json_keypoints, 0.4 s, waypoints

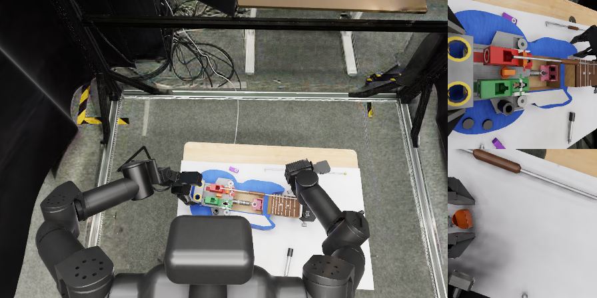R 399 -337 26, -10 -14 -99, -95 -28 14, 37. L 350 70 124, -7 -60 -79, -99 11 0, 88. Camera 59 -16 1364, 36 -1 -93, 3 -100 2
{"right": {"points": [411.8, -320.3, 143.7, 426.4, -328.5, 21.5, 372.1, -344.8, 29.5]}, "left": {"points": [357.7, 142.1, 218.8, 295.9, 75.7, 123.4, 403.2, 63.4, 123.6]}}

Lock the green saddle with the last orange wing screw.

{"right": {"points": [411.4, -320.5, 139.0, 408.2, -334.0, 19.3, 389.2, -339.7, 22.2]}, "left": {"points": [357.9, 142.3, 218.9, 316.4, 73.6, 123.6, 382.8, 65.9, 123.6]}}
